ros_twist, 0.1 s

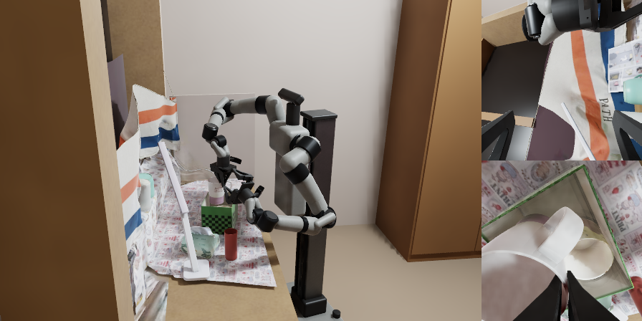R 332 -53 191, 3 1 -100, -56 83 -1, 4. L 351 112 282, 31 -87 37, 35 -26 -90, 87. Base. Camera 835 1591 930, -32 -88 -34, -94 34 0

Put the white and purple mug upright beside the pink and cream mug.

right_twist: {linear: {x: 0.020, y: -0.006, z: -0.051}, angular: {x: -0.05, y: -0.14, z: 0.04}}
right_gripper: {position: 0.000}
left_twist: {linear: {x: 0.000, y: 0.000, z: 0.000}, angular: {x: 0.00, y: 0.00, z: 0.00}}
left_gripper: {position: 0.088}
cmd_vel: {linear: {x: 0.000, y: 0.000}, angular: {z: 0.00}}
